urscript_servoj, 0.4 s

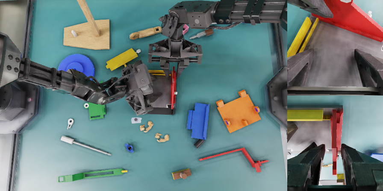R joints -23 28 7 27 71 56, 77 -63 50, -48 3 -88, -4 -100 -1, 20. L joints -1 26 38 -37 -27 23, 49 -12 18, 25 -74 -63, -95 -32 0, 51. Camera -156 -7 792, 22 4 -97, 0 -100 -5
servoj([-0.4042, 0.4944, 0.1153, 0.4786, 1.2322, 0.9713]) # right
rq_move(185) # right
servoj([-0.0097, 0.4461, 0.6684, -0.6371, -0.4777, 0.4042]) # left
rq_move(80) # left

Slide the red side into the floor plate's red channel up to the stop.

servoj([-0.4266, 0.4798, 0.0901, 0.4653, 1.2789, 0.9798]) # right
rq_move(183) # right
servoj([-0.0123, 0.4605, 0.6739, -0.6347, -0.4684, 0.3990]) # left
rq_move(82) # left
